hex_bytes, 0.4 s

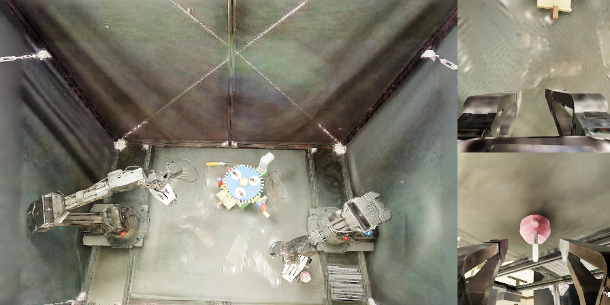R 317 1197 32, 38 87 -31, 63 0 77, 57. L -223 1012 298, 30 95 -2, 67 -23 -71, 27. Camera 1250, 1 90 44, 100 -1 0

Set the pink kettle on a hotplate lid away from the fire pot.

80A7EE8057FD80680300A63B95D65E81783EE6088D
